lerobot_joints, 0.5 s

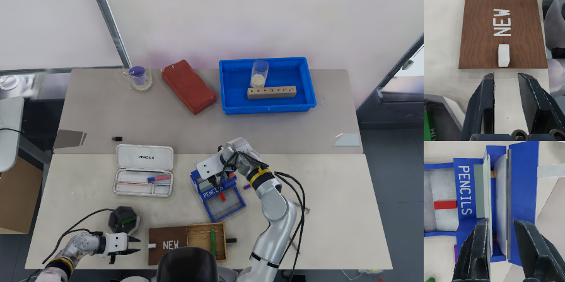R joints -109 -49 108 29 46 -6 70, 341 -78 145, 0 33 -94, 91 39 14, 20. L joints -32 104 -78 -7 -46 -41 -51, 140 180 68, 0 -76 -65, -100 1 0, 20. Camera 36 -45 1039, 42 -3 -91, -7 -100 0
{"right_j1.pos": -109.2, "right_j2.pos": -48.9, "right_j3.pos": 107.8, "right_j4.pos": 29.3, "right_j5.pos": 45.6, "right_j6.pos": -5.6, "right_j7.pos": 70.1, "right_grip.pos": 24, "left_j1.pos": -31.8, "left_j2.pos": 104.2, "left_j3.pos": -77.7, "left_j4.pos": -6.5, "left_j5.pos": -46.3, "left_j6.pos": -40.6, "left_j7.pos": -50.5, "left_grip.pos": 24}

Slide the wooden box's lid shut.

{"right_j1.pos": -113.4, "right_j2.pos": -73.1, "right_j3.pos": 108.7, "right_j4.pos": 4.5, "right_j5.pos": 50.3, "right_j6.pos": -1.6, "right_j7.pos": 68.8, "right_grip.pos": 25, "left_j1.pos": -31.8, "left_j2.pos": 104.2, "left_j3.pos": -77.7, "left_j4.pos": -6.5, "left_j5.pos": -46.3, "left_j6.pos": -40.6, "left_j7.pos": -50.5, "left_grip.pos": 24}
